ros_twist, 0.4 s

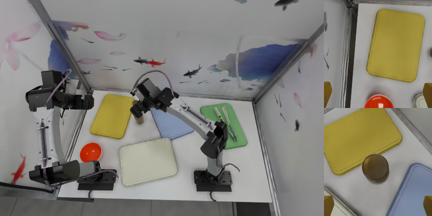R 312 73 251, 38 46 -80, 78 -63 1, 94. L 276 354 320, 49 2 -87, 0 -100 -2, 94. Camera -136 -27 979, 51 0 -86, 1 -100 1

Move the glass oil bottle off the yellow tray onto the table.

right_twist: {linear: {x: 0.031, y: 0.044, z: -0.132}, angular: {x: -0.06, y: 0.04, z: 0.02}}
right_gripper: {position: 0.094}
left_twist: {linear: {x: 0.000, y: 0.000, z: 0.000}, angular: {x: 0.00, y: 0.00, z: 0.00}}
left_gripper: {position: 0.094}
